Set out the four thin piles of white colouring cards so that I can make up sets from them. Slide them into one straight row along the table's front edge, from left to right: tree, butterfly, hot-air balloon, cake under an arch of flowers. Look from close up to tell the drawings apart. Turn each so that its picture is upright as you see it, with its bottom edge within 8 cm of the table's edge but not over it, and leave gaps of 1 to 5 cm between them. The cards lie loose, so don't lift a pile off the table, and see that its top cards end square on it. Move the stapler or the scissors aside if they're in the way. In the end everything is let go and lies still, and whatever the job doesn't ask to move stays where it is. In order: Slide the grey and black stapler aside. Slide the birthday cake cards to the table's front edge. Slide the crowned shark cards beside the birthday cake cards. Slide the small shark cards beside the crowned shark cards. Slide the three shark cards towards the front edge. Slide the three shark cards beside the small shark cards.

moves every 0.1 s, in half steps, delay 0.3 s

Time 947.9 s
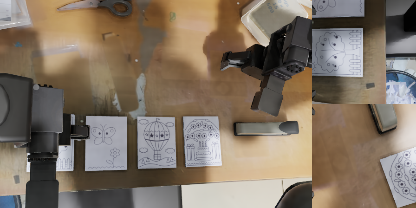C572 R598669303500600500405500531105e667587261 L488669263500600500400500496105e421585226

done
